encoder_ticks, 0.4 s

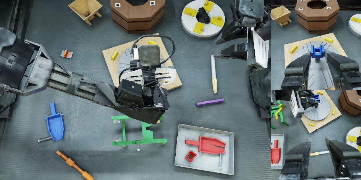R joints -10 -47 50 1 44 -1, 41 -209 210, 10 65 -75, 99 -15 1, 29. L joints -13 46 -24 56 96 -118, 67 -24 97, 88 11 -46, 12 -99 -1, 27. Camera -247 -8 722, 33 1 -94, 0 -100 0
1930,1518,2620,2059,2553,2040,29,1904,2569,1776,2690,3142,700,27

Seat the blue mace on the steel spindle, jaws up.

1927,1527,2613,2058,2550,2040,30,1900,2584,1785,2689,3130,682,0
